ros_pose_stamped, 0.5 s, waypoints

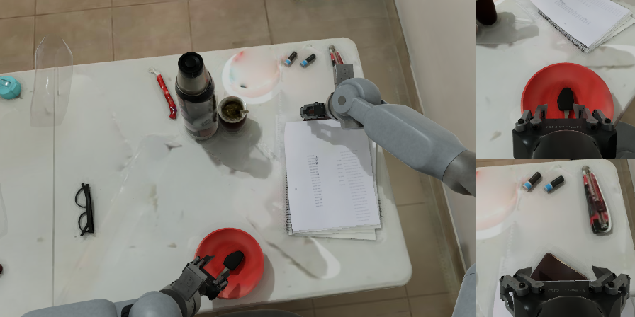R 651 -245 42, 34 1 -94, -3 -100 -2, 100. L 274 63 71, 40 -40 -82, -71 -70 0, 46. Camera 142 34 1182, 33 -3 -94, -9 -100 0
right_pose: {position: {x: 0.6508, y: -0.2450, z: 0.0424}, orientation: {x: -0.985, y: 0.014, z: -0.174, w: 0.006}}
right_gripper: {position: 0.0997}
left_pose: {position: {x: 0.2739, y: 0.0633, z: 0.0712}, orientation: {x: 0.881, y: -0.369, z: 0.274, w: 0.113}}
left_gripper: {position: 0.0456}

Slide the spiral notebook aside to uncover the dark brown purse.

right_pose: {position: {x: 0.6151, y: -0.2428, z: 0.0342}, orientation: {x: -0.985, y: 0.013, z: -0.174, w: 0.001}}
right_gripper: {position: 0.1001}
left_pose: {position: {x: 0.3184, y: 0.1727, z: 0.0982}, orientation: {x: 0.938, y: -0.220, z: 0.258, w: 0.072}}
left_gripper: {position: 0.0570}
